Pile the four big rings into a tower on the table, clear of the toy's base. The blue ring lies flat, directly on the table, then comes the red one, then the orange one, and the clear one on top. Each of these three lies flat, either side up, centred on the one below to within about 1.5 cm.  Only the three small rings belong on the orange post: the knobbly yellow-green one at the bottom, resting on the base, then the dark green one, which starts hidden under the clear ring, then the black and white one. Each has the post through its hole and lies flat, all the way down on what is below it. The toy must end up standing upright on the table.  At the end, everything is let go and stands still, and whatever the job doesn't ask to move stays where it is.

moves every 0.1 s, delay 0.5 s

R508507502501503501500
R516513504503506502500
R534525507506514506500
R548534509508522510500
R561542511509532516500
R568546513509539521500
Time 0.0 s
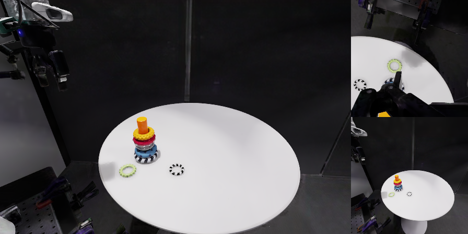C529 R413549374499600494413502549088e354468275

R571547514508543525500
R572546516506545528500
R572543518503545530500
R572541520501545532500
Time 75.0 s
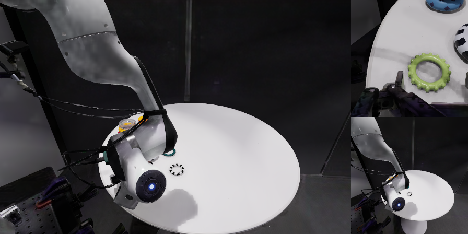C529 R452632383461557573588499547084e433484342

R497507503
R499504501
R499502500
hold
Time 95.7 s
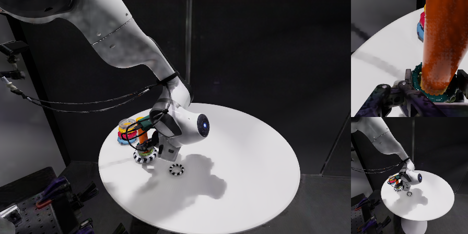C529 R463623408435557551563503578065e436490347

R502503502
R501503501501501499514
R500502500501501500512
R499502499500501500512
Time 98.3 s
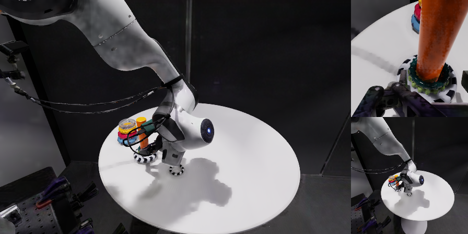C529 R472621403439557555566499575077e439491343

R540539472498493502500
R530533479497493502500
R518522487497493502500
R509513493497493501500
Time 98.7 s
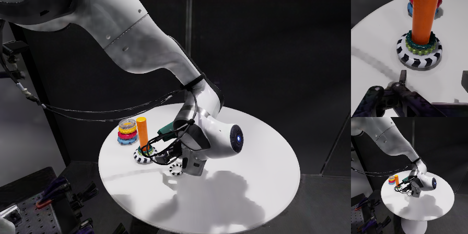C529 R490621388441557557568497573077e446496337

R503507495497494501500
R501504495496494501500
R499503494496494501500
R499504494496494502500
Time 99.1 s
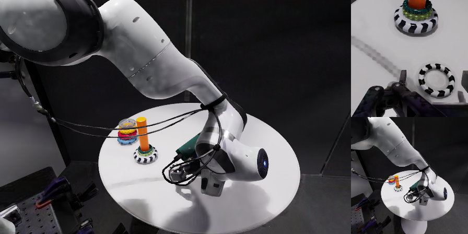C529 R500630381440556557568497574077e454508334

R500505496497496502500
R501506497497498501500
R501505499
R500503500
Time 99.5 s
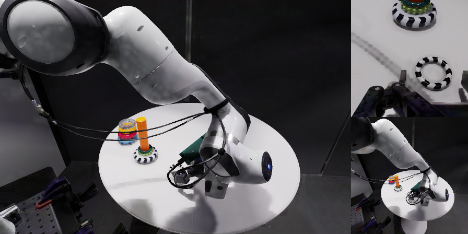C529 R501631381439556556566497575077e455511333

hold
R500498500
R500497499
R500498499
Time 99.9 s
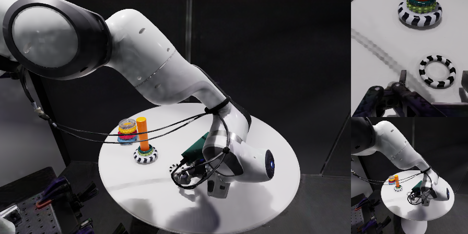C529 R501632380437557553564499577077e455512334

R499498499
R499498500
R499498500
R499498500
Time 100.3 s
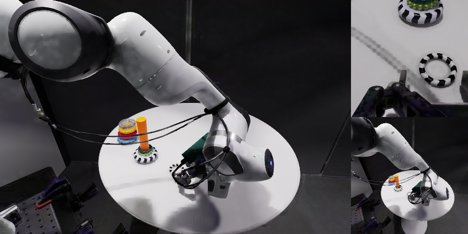C529 R501632380437557552564500577077e455513335

R499498500
R499499507
R498501514
R495505519
R492509522
R490512521
R490515517
R492514512
R496511508
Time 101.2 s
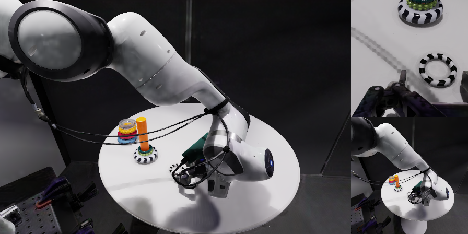C529 R500632382436557552563501577077e455513335

R499508506
R501506505501503499500
R501506505501503499500
R501506505501503499500
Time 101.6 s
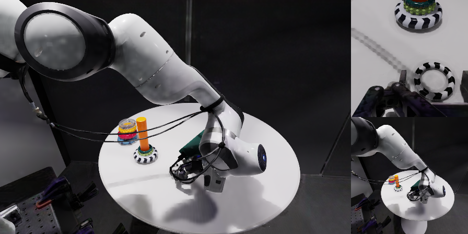C529 R498634386435557550562501579077e454513337

R500505506501503500468
R499504505501502500468
R499503503501501500470
R500502501501500500484
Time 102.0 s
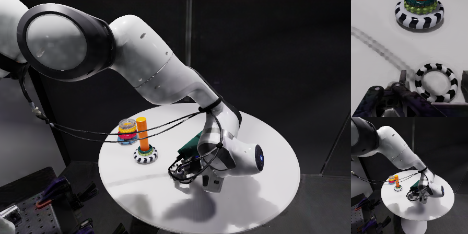C529 R497635386435558550562501578077e454514337

R500502501501500500484
R500502500501500500484
R500490500
R500478500
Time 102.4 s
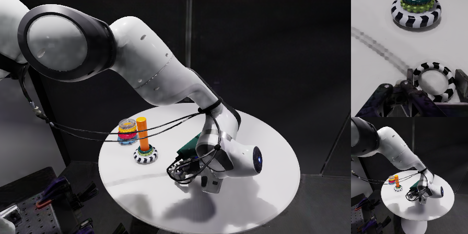C529 R497636387437557552564501577061e454513337

R496455502
R491431505
R481410508
R473398510
R463395511
R456398511497499500490
R448406512497498500490
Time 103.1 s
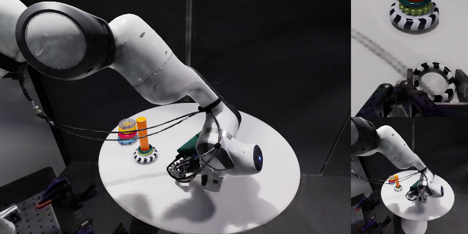C529 R498631388437557553564499577061e452509337

R442413512496498500490
R438431514496498500490
R437446515496498500490
R441477514497498500490
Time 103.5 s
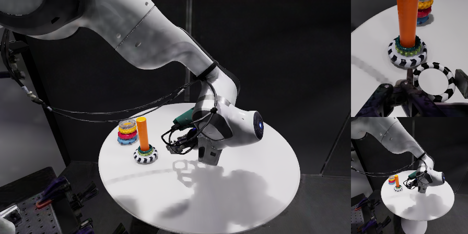C529 R492599396438556555565498576061e441489335

R447501514497499499490
R460518509
R471523507
R484514502
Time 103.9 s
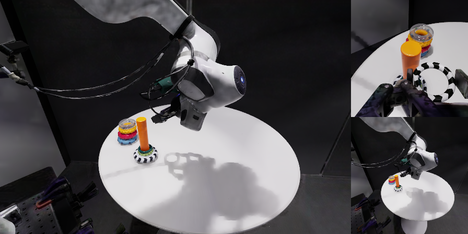C529 R478580403437556554565499576061e429476334

R494503500
R500496499
R502494500
R502494500
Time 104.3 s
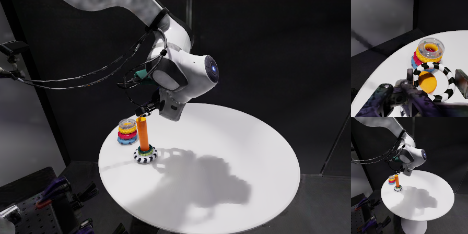C529 R464585408437558552564501577061e421470334

R502494500
R502494500
R502494499
R502494499
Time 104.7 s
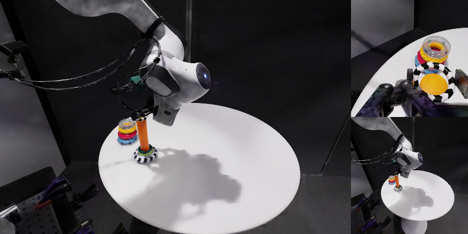C529 R462586408437558552564502577061e421470334

R501495499
R500497499
hold
hold
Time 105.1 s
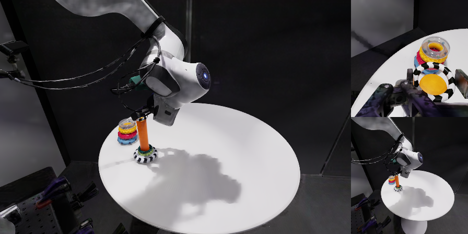C529 R463586409437557552564501577061e421470334

R498501499
R498501499
hold
hold
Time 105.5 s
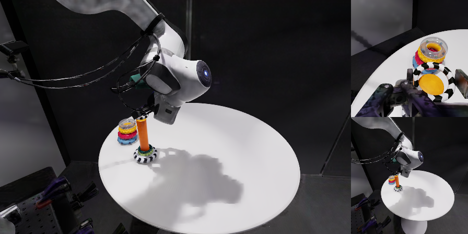C529 R463585409438558553564499577061e420470334

hold
hold
hold
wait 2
R501505500
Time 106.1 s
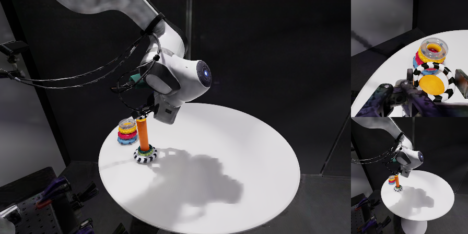C529 R463585408437557552564500577061e421470334

R502509500
R502513500
R502516501
R503520502
R504523503
R506529505
R508535507
R508543508
R508548510
R509552511
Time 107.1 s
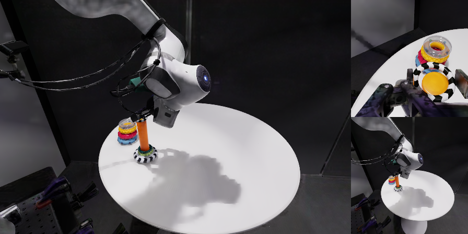C529 R462588407436557552563501577061e422471335

R509555512
R510549512
R510543511
R508535509
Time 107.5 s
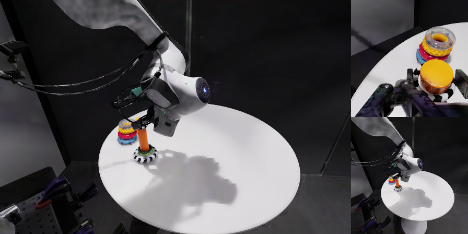C529 R462600407437557552564501577061e427476338

R507529507
R506525506
R505523506
R506517507
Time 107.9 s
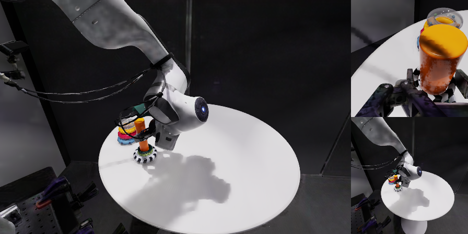C529 R462612407436557551564501577061e431482342

R506512507
R507508508
R507506508
R507505508
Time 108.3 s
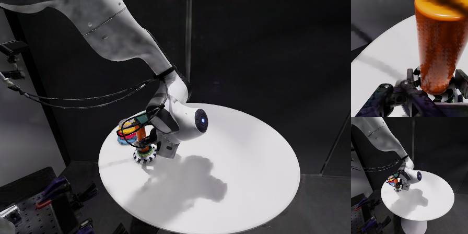C529 R462619407436558551563501577061e434486344

R506505508
R505505506501501500514
R504504504501500500514
R503503501501500501514
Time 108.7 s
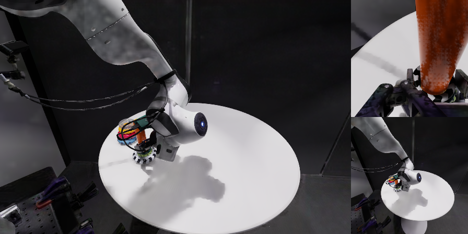C529 R462620406436558551563501577061e435487345

R503501500501500500505
hold
R499498500
R498497500
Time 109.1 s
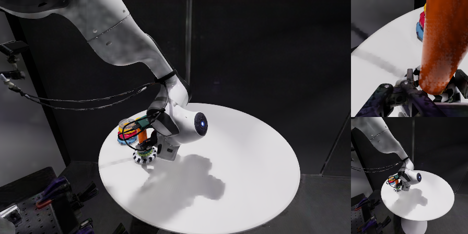C529 R463622408437558552564501577069e436488345

R498497500
R498498500
R498498500
R498498500
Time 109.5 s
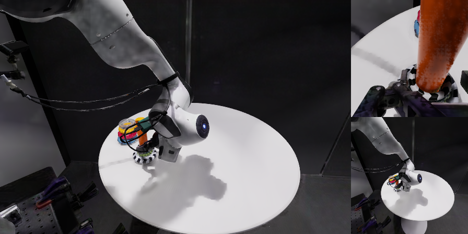C529 R464622408437557552564500577075e437490345

R498498499
R499498499
R499498499
R499498499
R505492494
R512487489
R523473480
R532461472
R533444469
R531432470
R523429476496500501500
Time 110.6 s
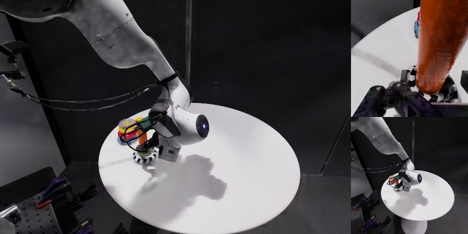C529 R464621408437557553564500577075e437489344

R516432481495500501500
R510448485495499500514
R506464487495499500514
R503483489495499501513
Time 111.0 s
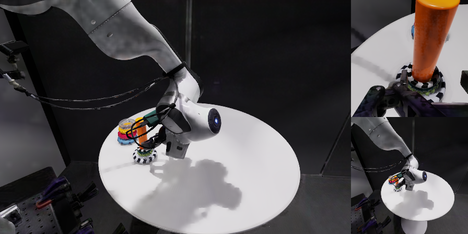C529 R474608402437555555564497577075e435484339

R501496490495499501500
R500503491495499502500
R500505491495499501500
R501505491495499501500
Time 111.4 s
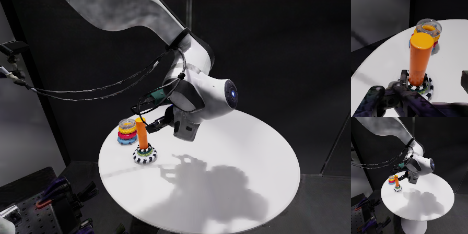C529 R478588398438555555564496577088e431477333

R501505491495499501500
R502504494496500501500
R502503496497500501500
R502502499
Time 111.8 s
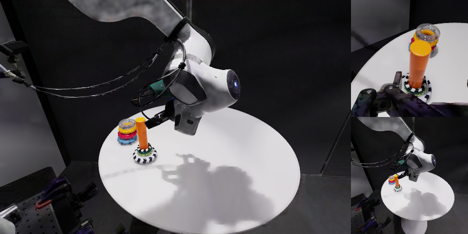C529 R478586398438555555564496577088e429475332

R502501500
R502501501
R502501501
R501501501
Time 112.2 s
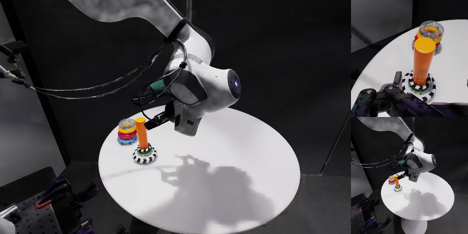C529 R478587396437557553564499577088e429475332

hold
hold
hold
hold
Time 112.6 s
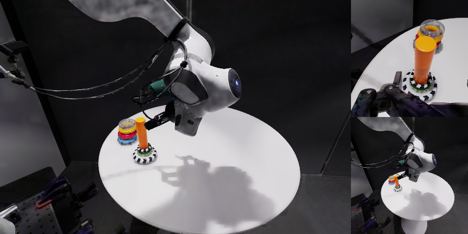C529 R478587396437557552564500577088e429475332

hold
hold
hold
hold
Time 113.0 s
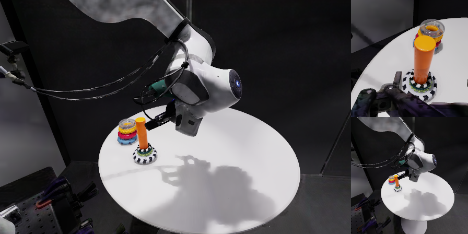C529 R479587396437557552564500577088e430476332

hold
hold
hold
hold
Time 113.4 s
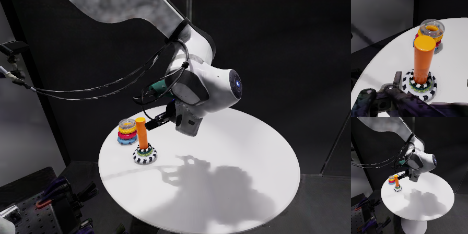C529 R479587396437557552564500577088e430476332

hold
hold
hold
hold
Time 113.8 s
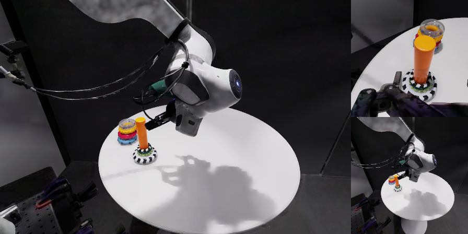C529 R479587396437557552564500577088e430476332

done
